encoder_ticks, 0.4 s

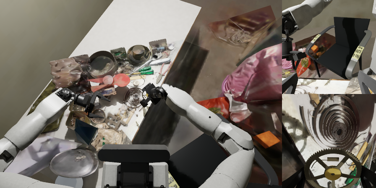R joints -47 -39 66 94 29 -2 57, 613 -39 107, 29 40 -87, 61 62 49, 77. L joints 45 70 -64 -103 56 -19 71, 448 182 283, -27 -94 -22, -94 31 -17, 89. Camera 54 -28 1281, 43 2 -90, 2 -100 -2
1515,1603,2799,3122,2381,2028,2700,77,2560,2839,1322,881,2688,1837,2858,89

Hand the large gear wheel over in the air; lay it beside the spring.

1437,1702,2838,2962,2371,1995,2872,66,2560,2839,1322,881,2688,1837,2858,90
